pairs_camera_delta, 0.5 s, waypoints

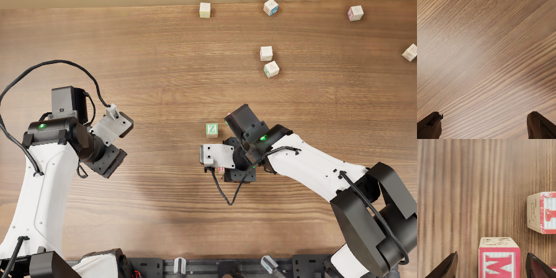R 42 72 884, -40 29 87, -3 -95 31, 53. L -234 33 814, 8 14 99, 80 58 -14, 64. Camera 898, -2 -31 -95

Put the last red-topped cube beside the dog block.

R: position x=+77 y=-28 z=-63 rotation rx=+3.9 ry=+4.8 rz=+12.8 grip=+10 | L: position x=+0 y=+0 z=+0 rotation rx=+0.0 ry=+0.0 rz=+0.1 grip=+1
